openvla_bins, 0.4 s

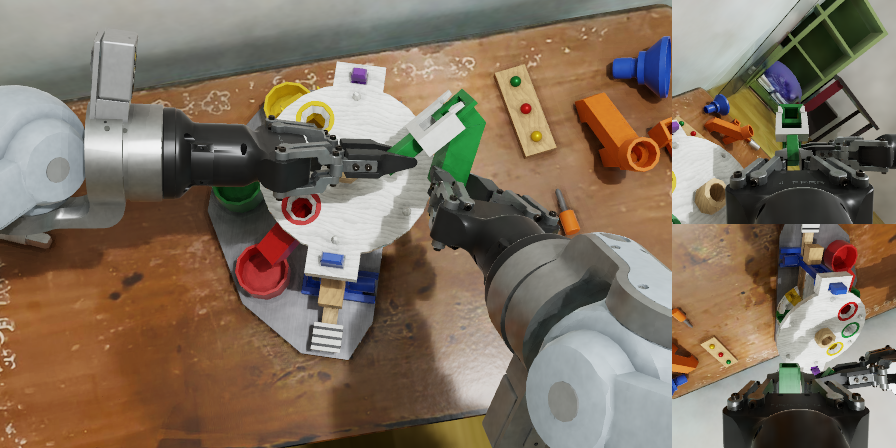R 95 -39 663, -17 -43 89, -96 -14 -25, 25. L 54 -53 657, 98 1 20, 17 42 -89, 14. Camera 864, -2 -23 -97

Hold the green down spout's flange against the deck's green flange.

123 132 129 128 128 128 0 128 128 128 128 128 128 0
